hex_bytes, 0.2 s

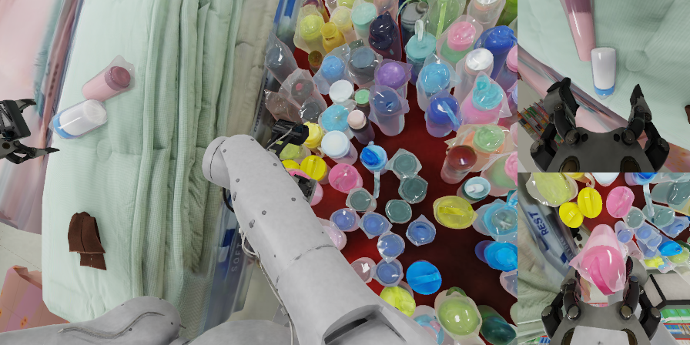R -237 667 92, -1 100 0, 94 0 -35, 78. L -714 399 221, 15 85 51, 12 50 -86, 95. Camera 977, -43 88 18, 90 44 0

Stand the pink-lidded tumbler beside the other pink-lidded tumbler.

7F87F68608067F08019A47CC7EF84F804810809334
